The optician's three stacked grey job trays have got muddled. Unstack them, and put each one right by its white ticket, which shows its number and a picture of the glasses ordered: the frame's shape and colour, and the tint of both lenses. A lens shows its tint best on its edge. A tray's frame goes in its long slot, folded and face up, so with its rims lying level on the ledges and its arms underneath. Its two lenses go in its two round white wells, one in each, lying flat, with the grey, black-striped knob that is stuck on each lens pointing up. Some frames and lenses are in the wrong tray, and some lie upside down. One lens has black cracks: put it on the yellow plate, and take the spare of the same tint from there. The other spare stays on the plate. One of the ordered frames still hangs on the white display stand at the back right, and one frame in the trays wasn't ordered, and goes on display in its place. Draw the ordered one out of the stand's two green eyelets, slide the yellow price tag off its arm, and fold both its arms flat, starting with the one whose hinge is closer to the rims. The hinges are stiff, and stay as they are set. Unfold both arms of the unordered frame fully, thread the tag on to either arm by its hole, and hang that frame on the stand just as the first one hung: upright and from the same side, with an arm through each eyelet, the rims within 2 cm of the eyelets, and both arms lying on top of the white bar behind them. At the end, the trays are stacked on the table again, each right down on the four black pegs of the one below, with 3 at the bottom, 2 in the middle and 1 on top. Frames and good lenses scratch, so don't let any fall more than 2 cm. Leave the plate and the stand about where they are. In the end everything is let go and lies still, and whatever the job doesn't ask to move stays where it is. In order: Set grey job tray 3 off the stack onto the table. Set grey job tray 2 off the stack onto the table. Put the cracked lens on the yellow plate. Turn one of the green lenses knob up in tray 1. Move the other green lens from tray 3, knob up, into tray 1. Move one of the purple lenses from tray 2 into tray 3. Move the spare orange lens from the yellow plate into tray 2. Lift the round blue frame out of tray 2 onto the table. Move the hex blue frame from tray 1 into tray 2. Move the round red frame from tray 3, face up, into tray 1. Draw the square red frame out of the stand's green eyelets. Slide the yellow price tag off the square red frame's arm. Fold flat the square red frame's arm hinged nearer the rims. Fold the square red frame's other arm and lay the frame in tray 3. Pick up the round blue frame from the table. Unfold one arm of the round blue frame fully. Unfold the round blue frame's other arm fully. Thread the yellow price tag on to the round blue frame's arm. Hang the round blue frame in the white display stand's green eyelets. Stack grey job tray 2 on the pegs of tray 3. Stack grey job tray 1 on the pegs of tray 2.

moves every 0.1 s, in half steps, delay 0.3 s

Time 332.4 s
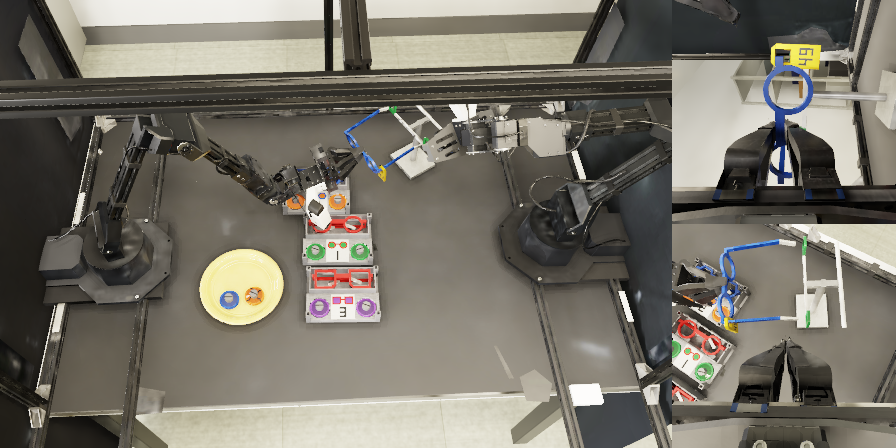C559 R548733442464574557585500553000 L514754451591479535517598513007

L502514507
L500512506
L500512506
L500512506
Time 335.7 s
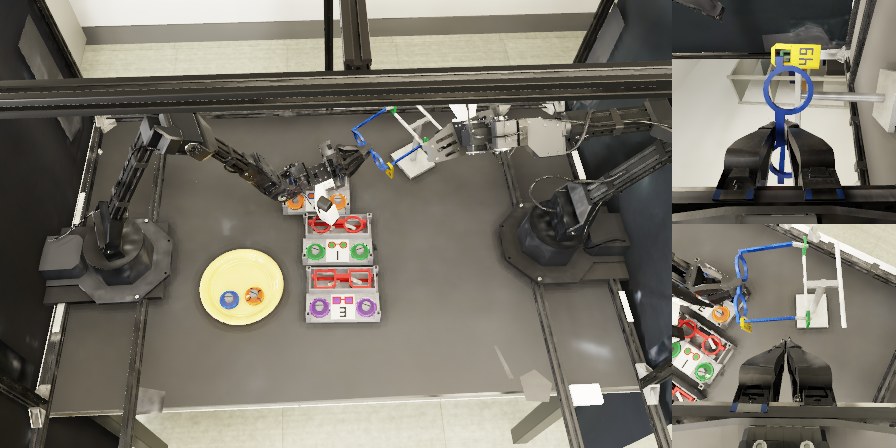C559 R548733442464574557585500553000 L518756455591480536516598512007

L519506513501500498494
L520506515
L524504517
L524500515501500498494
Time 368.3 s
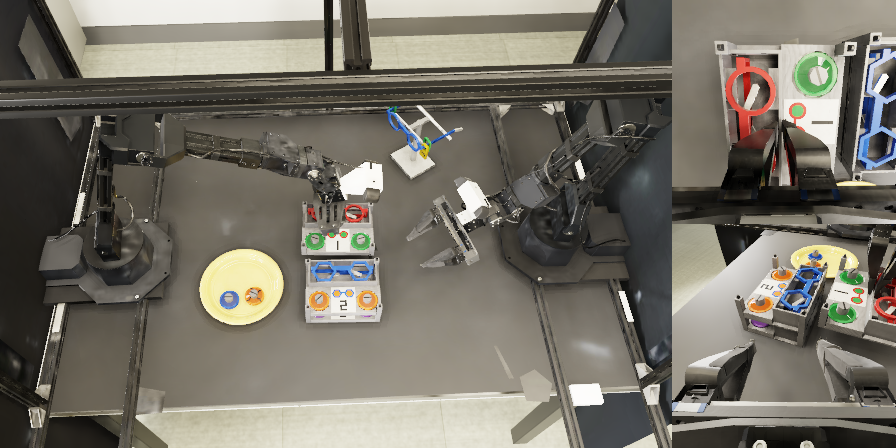C559 R539768397412532465464500593062 L501772416525597499501499400003

L515448408500502489498
L514456437500502489498
L513474439501502492498
L512488436501500496498
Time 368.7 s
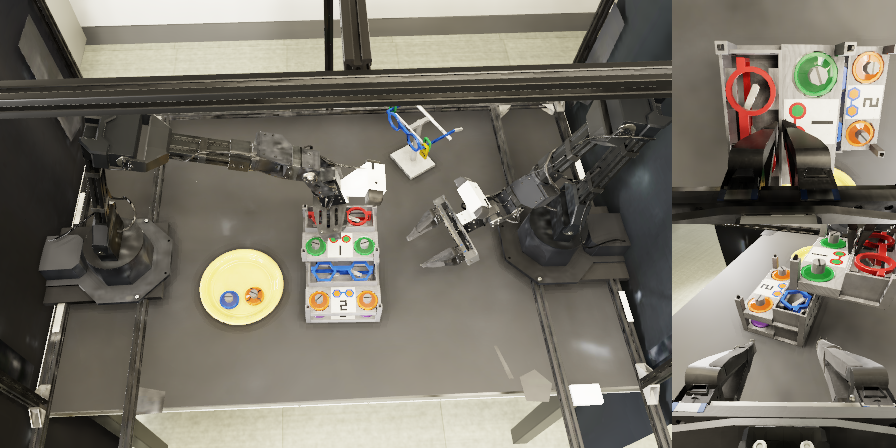C559 R539768397412532465464500593062 L502760404527596499501499400003

L512496434
L510502440501502498498
L506508458501502498498
L504512472500500500498
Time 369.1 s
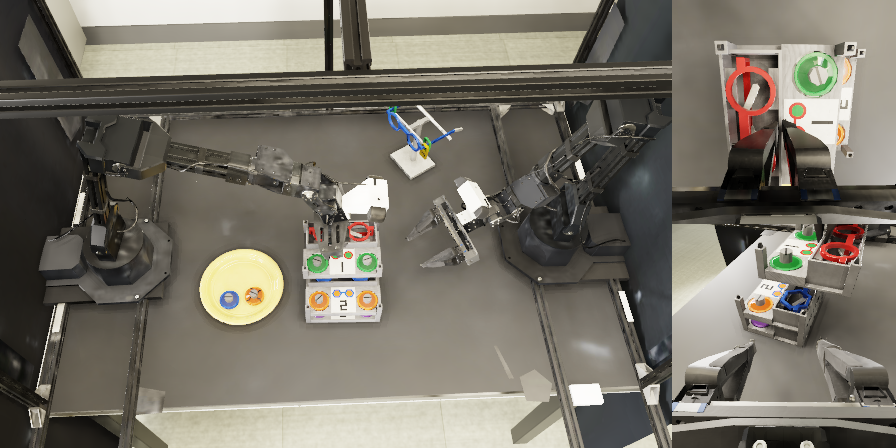C559 R539768397412532465464500593062 L503759394527596499502499400003

L503514478
L503512480
L500508483
L500508483
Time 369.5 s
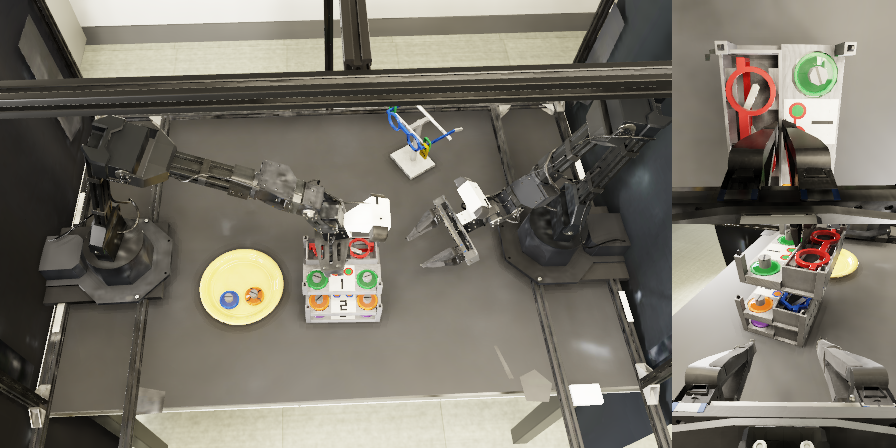C559 R539768397412532465464500593062 L503762388525597499502499400003

L500508483
L501504492501500498498
L503500499501498498498
L503500503
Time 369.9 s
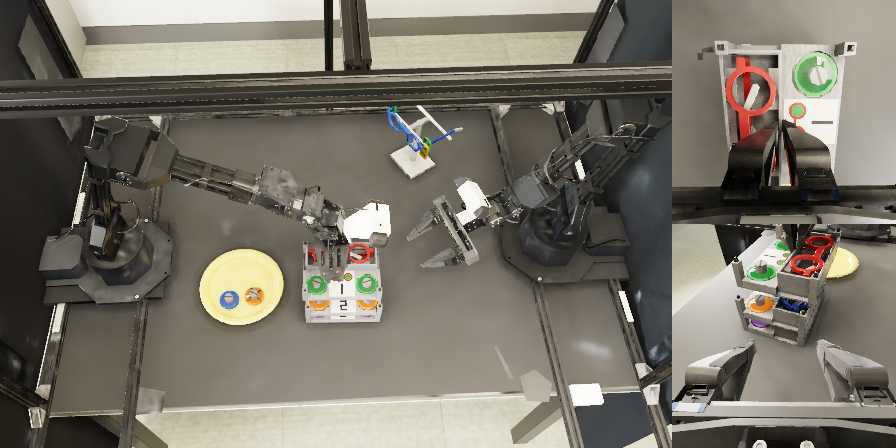C559 R539768397412532465463500593062 L503764386526597499502499400003

hold
hold
L504494501
L503494499
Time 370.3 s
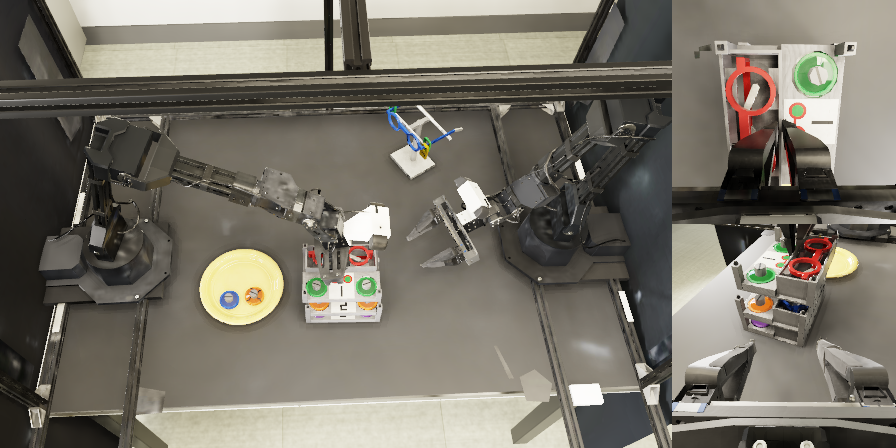C559 R539768397412532465463500593062 L503765385525597499502499400003

L504494501
L503494499
L503496499
L503494497
L501494498
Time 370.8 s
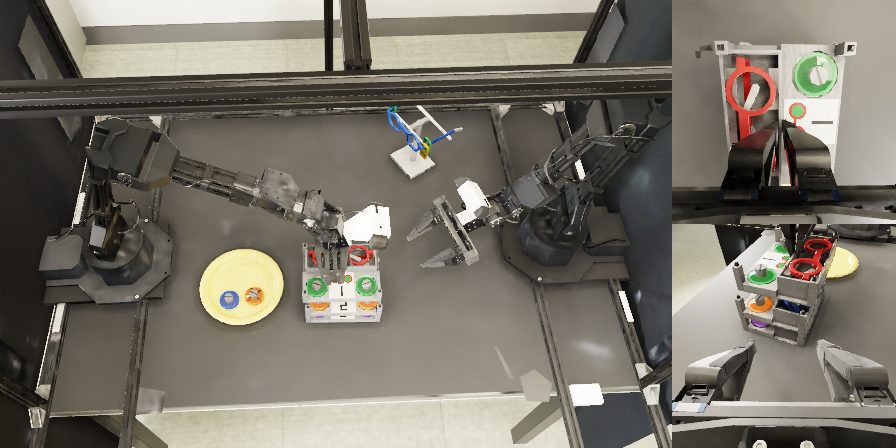C559 R539768397412532465463500593062 L503765386525597500503499400003

L503494499
L502496501
L502496501
L501496498
L501496498
hold
L500496500
hold
L501498496
L505498493
L505502487
L503506484
L503512484
L503514486
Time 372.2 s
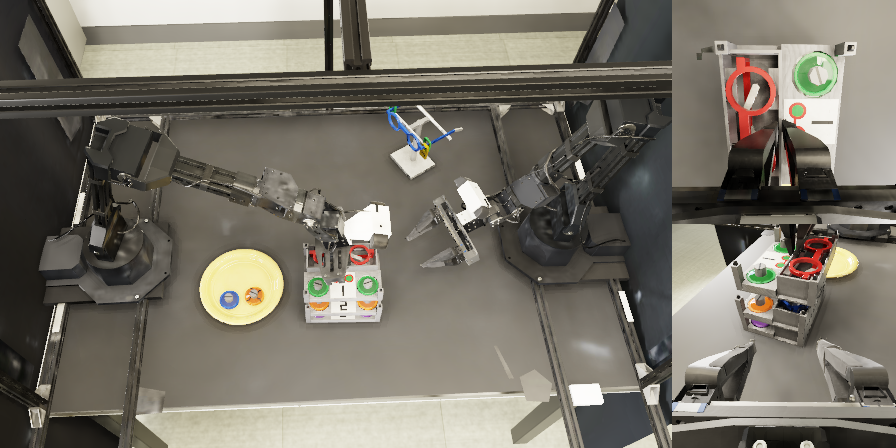C559 R539768397412532465463500593062 L503765386526597500504499400003

L501516492
L497518497
L496520499
L496520499
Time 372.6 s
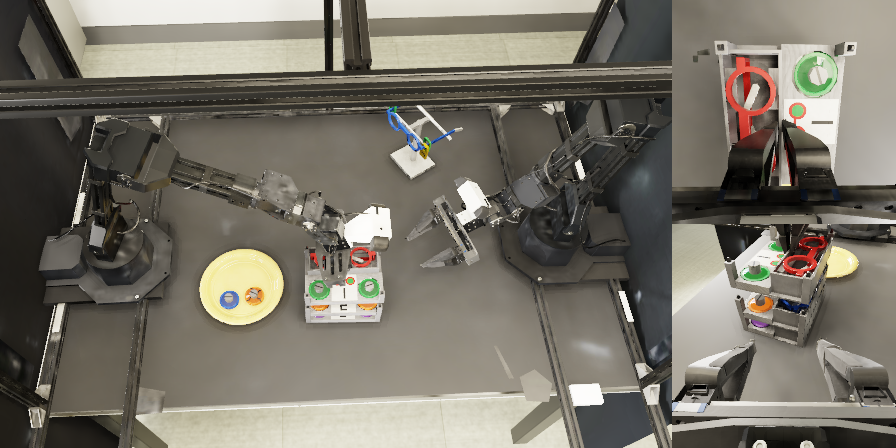C559 R539768397412532465463500593062 L504764384527596500503499400003

L496520501
L496520501
L494518498
L494512498
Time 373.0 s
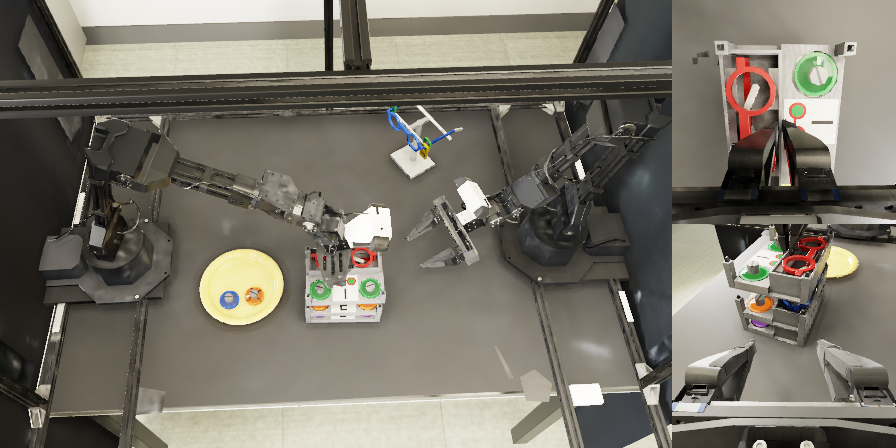C559 R539768397412532465463500593062 L504764384528596500503499400003

L496508499
hold
hold
hold
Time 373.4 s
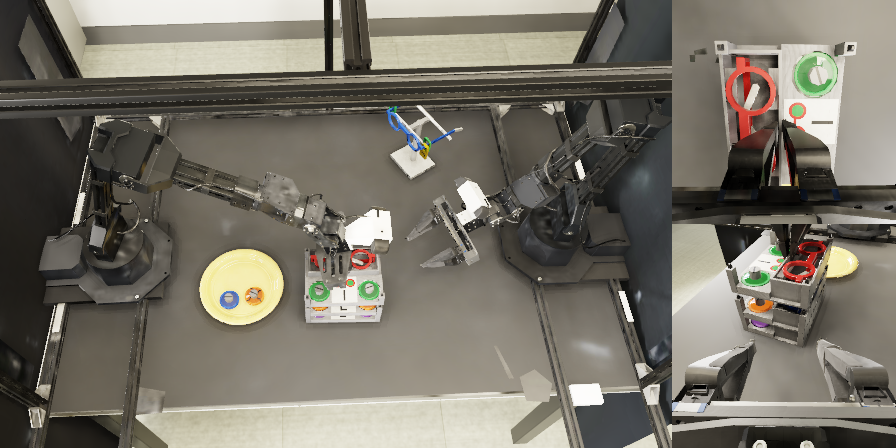C559 R539768397412532465463500593062 L504766384526596500503499400003

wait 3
L500502500
L497506501
L497508501
L497506501
L497508501
L499506502
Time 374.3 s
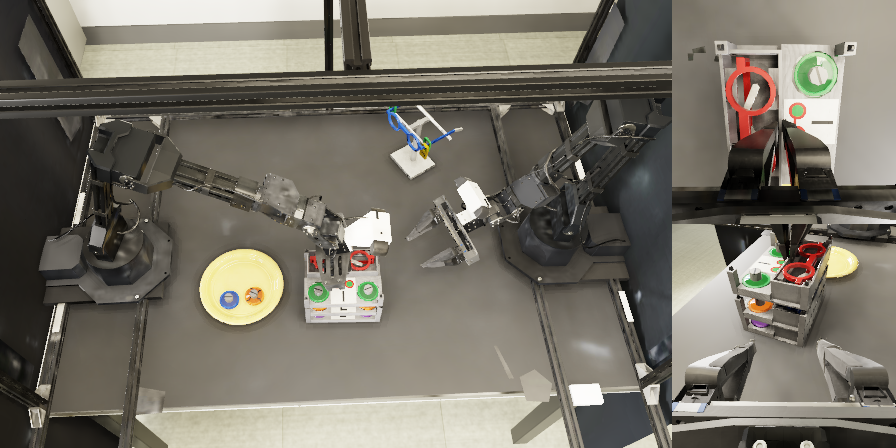C559 R539768397412532465463500593062 L503767384526597500503499400003

L499508502
L499510502
L499510502
L497510501
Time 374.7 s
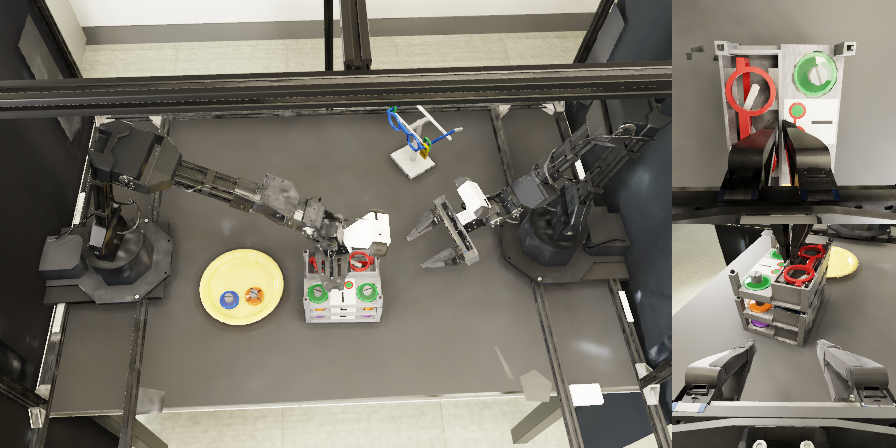C559 R539768397412532465463500593062 L503768384526596500503499400003

L497506503
L499502502
L499504502
hold
